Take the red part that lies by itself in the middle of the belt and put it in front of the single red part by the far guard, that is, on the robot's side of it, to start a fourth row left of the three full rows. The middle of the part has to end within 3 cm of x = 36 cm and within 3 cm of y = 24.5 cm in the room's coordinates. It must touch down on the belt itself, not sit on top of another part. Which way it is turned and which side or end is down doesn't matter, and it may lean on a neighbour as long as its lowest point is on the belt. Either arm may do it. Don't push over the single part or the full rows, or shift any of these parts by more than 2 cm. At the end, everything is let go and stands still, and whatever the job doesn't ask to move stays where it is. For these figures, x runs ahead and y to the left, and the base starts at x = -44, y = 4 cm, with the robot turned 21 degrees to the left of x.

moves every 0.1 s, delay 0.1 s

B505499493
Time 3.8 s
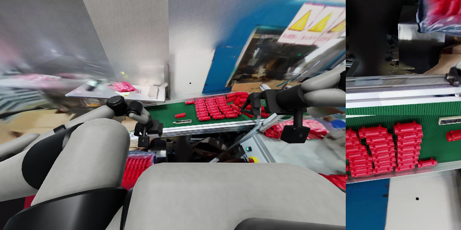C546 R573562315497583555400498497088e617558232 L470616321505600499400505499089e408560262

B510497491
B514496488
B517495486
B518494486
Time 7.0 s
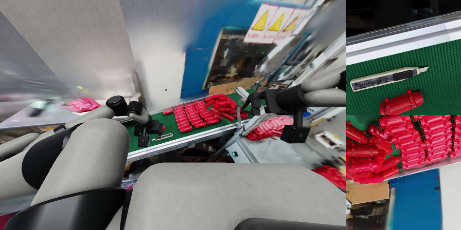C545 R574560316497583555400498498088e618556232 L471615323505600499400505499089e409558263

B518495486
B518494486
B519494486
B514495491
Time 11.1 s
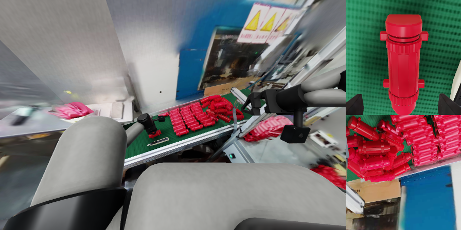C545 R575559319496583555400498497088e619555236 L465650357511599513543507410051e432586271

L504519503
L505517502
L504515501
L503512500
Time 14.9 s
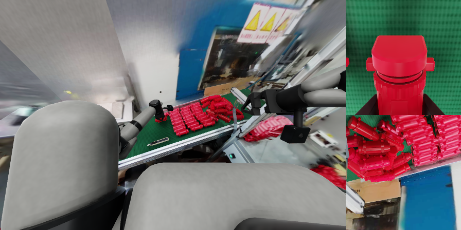C545 R575559319496583555400498497088e619555236 L477644383511599513528509405028e448580294

hold
L501501505
L503502510
L505504517501501500500
L508506521502501500500
L508510519
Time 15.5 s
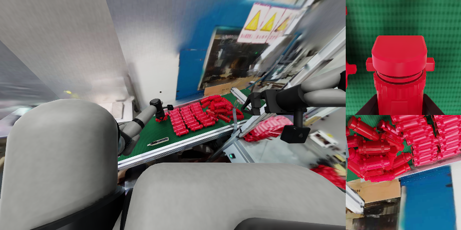C545 R575559319496583555400498497088e619555236 L478646388511599511528508404028e452579297

L508512515503500500500
L506513510
L504514506
L503511505
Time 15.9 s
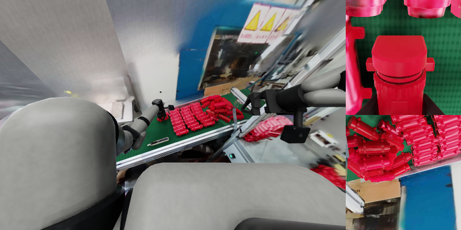C545 R575559319496583555400498497088e619555236 L480652391511599512528509404028e458578300

L504509504
L503505504
L502504503
L501503503501500501514
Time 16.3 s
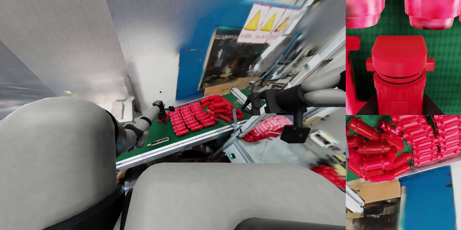C545 R575559319496583555400498497088e619555236 L480654392512599512528509405028e461577301

L501503503501500501510
L502502502501500500506
L501499503
L500499503
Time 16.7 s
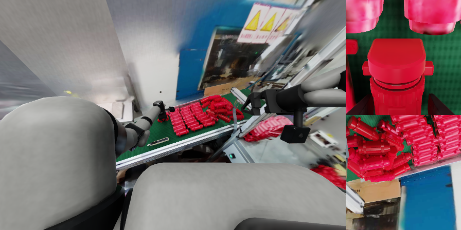C545 R575559319496583555400498497088e619555236 L481655392511599512528508404038e462577302

L500499503
L500500501
hold
hold
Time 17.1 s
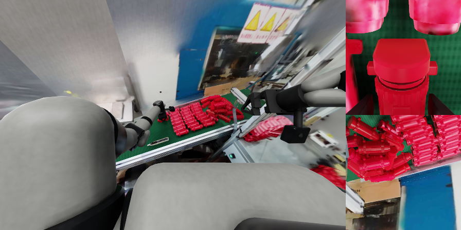C545 R575559319496583555400498497088e619555236 L481655393511599513528509405038e461577302

hold
L501496498
L500491497
L498483493
L497478488
L496471482498499500530
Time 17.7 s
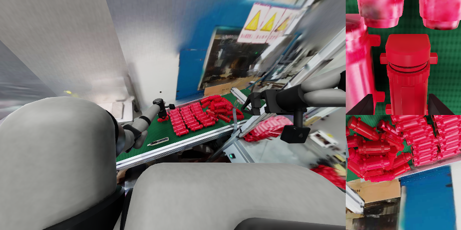C545 R575559319496583555400498497088e619555236 L481646393511598516528513405038e456577299

L495467477498499501530
L497473473498500501517
L498480473
L500490475497500500500
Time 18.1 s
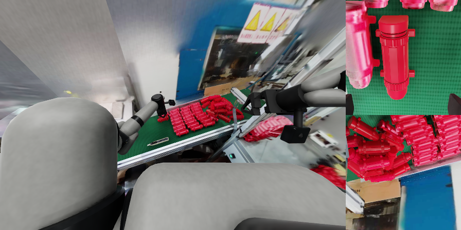C545 R575559319496583555400498497088e619555236 L480632386510598518529514405067e447577295

L500496479497500499500
L500501486497500499500
L500505491497500500500e495495500
L501505493497500500500e498495502
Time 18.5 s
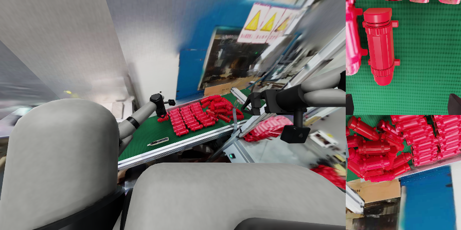C545 R575559319496583555400498497088e619555236 L481630381511598516528512405067e443576293

L499503496
L497500500
L498501499
L498501499
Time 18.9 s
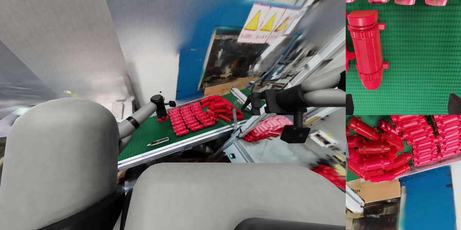C545 R575559319496583555400498497088e619555236 L482631380511598514528511405067e442575293

hold
hold
hold
hold
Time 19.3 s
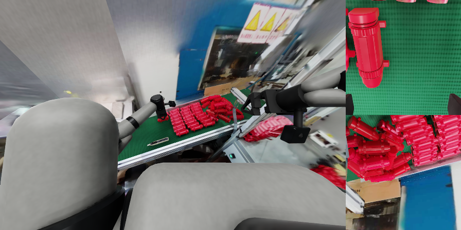C545 R575559319496583555400498497088e619555236 L481631380510598514528511405067e442575293

hold
hold
hold
hold
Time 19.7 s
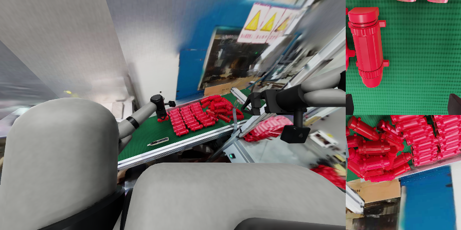C545 R575559319496583555400498497088e619555236 L481631380510598514528511405067e442575293

hold
hold
hold
hold
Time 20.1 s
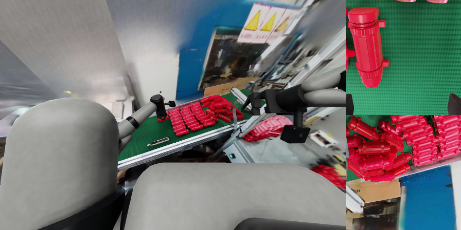C545 R575559319496583555400498497088e619555236 L481631380510598514528511405067e442575293

hold
hold
hold
hold
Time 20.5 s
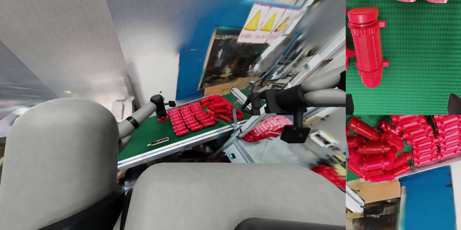C545 R575559319496583555400498497088e619555236 L481631380510598514528511405067e442575293

done
